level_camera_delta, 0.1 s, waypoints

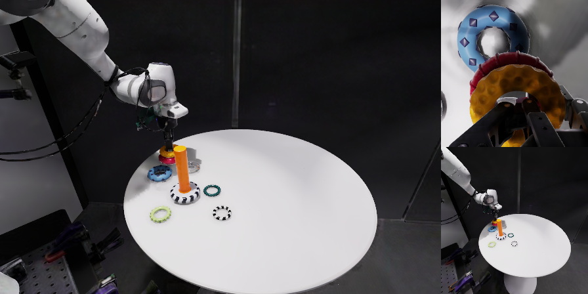R -213 465 817, -2 100 0, -18 -1 98, 29. Camera 541, -1 48 88, 100 1 0

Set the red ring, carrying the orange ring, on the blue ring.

R459502465500502497484
